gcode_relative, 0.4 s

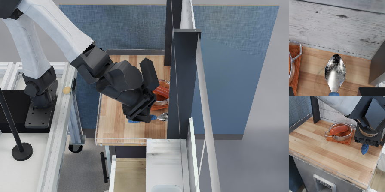R 325 -103 46, 72 15 -68, 19 -98 -1, 18. Camera 329 -830 881, -1 70 -72, 100 1 0

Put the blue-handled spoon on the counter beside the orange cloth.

G91 G1 X-2.1 Y32.5 Z16.2 A-0.6 B-0.1 C-1.5 S0.0
